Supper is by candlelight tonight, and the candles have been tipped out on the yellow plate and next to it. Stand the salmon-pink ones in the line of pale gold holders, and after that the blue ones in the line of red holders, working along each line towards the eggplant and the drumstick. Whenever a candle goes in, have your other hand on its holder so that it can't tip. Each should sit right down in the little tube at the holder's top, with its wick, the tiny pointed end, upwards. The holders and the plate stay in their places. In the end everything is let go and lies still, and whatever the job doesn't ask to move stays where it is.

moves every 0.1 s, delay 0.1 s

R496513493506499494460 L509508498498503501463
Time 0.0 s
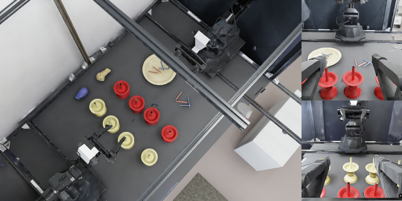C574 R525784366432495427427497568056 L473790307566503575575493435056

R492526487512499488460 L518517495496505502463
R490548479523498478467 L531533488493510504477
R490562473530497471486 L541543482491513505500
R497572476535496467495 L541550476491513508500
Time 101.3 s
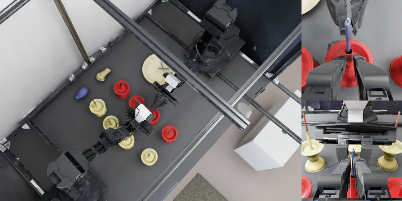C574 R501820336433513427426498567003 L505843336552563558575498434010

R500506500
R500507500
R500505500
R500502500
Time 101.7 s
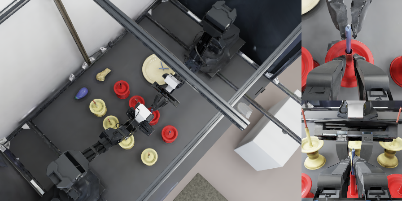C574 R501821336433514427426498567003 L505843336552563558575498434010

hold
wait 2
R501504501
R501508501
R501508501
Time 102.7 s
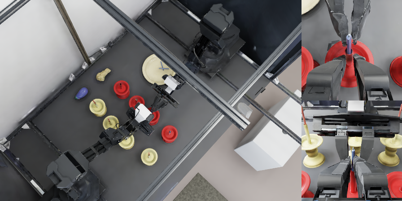C574 R501825335433514427426498567003 L505843336552563558575498434010

R501510502
R502511502
R502508502
R502505502
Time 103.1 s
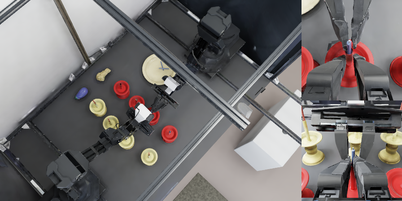C574 R501827335433514427426498567003 L505843336552563558575498434010

R502504501
R502504502
R502503501
R502502501
R502503502
R502503502
R501501501
hold
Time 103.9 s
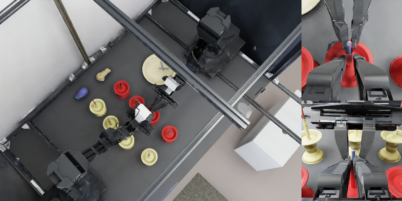C574 R501828336433514427426498567003 L505843336552563558575498434010

hold
R500500500500500500514
R500500500500500500513
R500500500500500500509
hold
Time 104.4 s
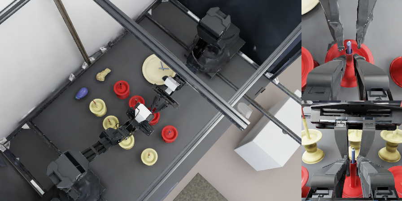C574 R501828336433514427426498567015 L505843336552563558575498434010

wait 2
R509494509 L500500500500500500517
R517487518 L500500500500500500517
R514495535506504492500 L498494498500500500513
R508509547512508484500 L496488496
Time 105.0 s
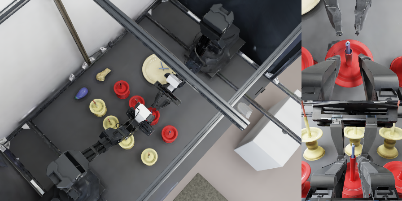C574 R505826341433518428426499568015 L505843336552563557575498434025

R492531556518515472495 L491476492
R480546558521519465495 L487470488
R481549561522522459500 L478472494500497500500
R484541562521523458500 L470476502499494501500
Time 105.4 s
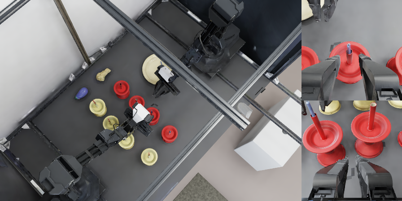C574 R500842364440567457448509585010 L500832334551562559576498435025

R497528564520524457500 L463485515498491502500
R507519566518524456500 L461492523498489502500
R519506565516524455500 L463502527498488502500
R527496564514525455500 L467505529498489501500
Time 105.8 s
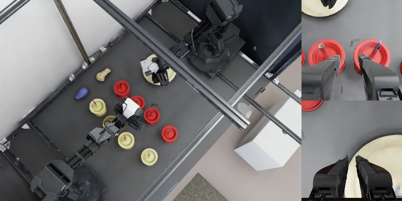C574 R501849384472595485477508597010 L488830342543565563584498445025

R530489553511522460500 L481512520499494501500
R528485542509519466500 L493521512499497501500
R516495523505511480500 L502519505
R505506509502504491500 L503516502
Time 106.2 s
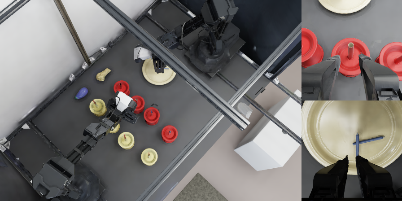C574 R511848400513599499504501600010 L483834349539565566587499450025

R498508501 L502511499
R496505499 L502508498
R497502499 L501507497
R497500500 L501506497
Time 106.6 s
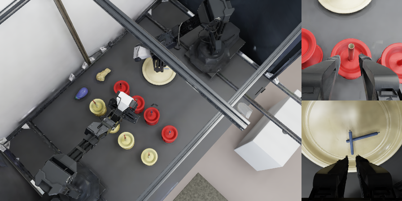C574 R511850401515599499505500600010 L484835349539564566587499450025

R498499500 L501506497
R498499500 L501506496
R498499500 L500505497
R497499500 L500504496
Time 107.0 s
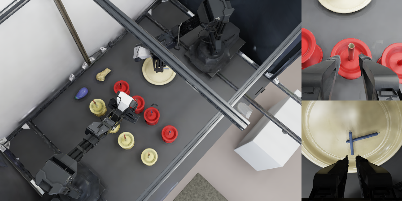C574 R511850401515599499505500600010 L484836349539565566587499450025

R498499500 L501503497
R498499500 L500502498
hold
hold
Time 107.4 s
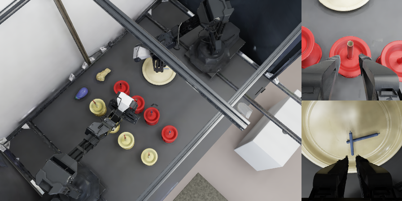C574 R510850401515599499505500600010 L484837348538565565587499450025

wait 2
R497504499500499500500 L502502502
R495508498500497500500 L503505503
R494510498500496500500 L505508505
R494511497500496500500 L506507507
R496511497500497501500 L508506509
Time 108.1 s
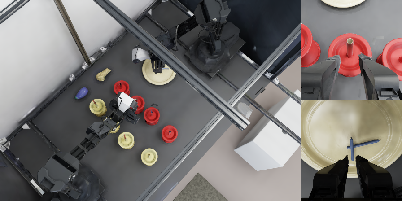C574 R508853400516599499501500600010 L484841349538567564587499450025

R497511497 L509505511
R499511497 L508503510
R502511498 L507500509
R503509498 L506497507
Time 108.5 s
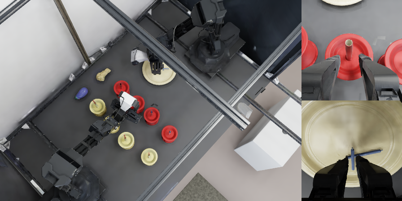C574 R507857400514599499501501600010 L486844351538567564587499450025

R504508498 L506496507
R505506499 L505495506
R506505499 L504494505
R507504499 L504493504
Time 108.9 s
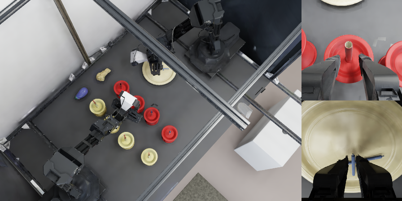C574 R506858400513599499501501600010 L486845351538567564587498450025

R507503499 L504493504
R506502499 L504493504
R507502499 L503494504
R505502499 L502496502
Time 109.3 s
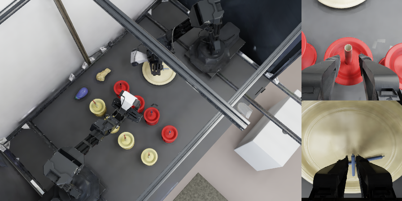C574 R507859400514599499500501600010 L487844352539566565587498450025

R503501499 L501498501
hold
hold
L500500500500500500474
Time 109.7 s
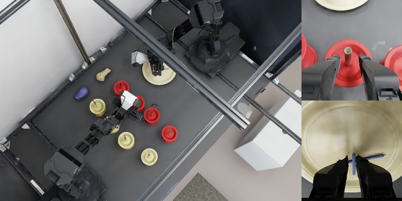C574 R508859400514599500500500600010 L487843352539566565586498450025

R500499500 L500500500500500500474
R500499500500500500490 L500500500500500500488
R500499500500500500490 L500500500500500500491
L500500500500500500491
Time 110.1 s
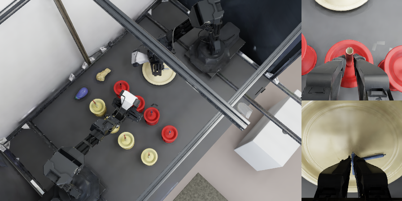C574 R508859400515599500500500600003 L487843352539566565586498450010

L500500500500500500491
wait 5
R498488500
R497477500
R491460499501498505498
R483448499501498511498
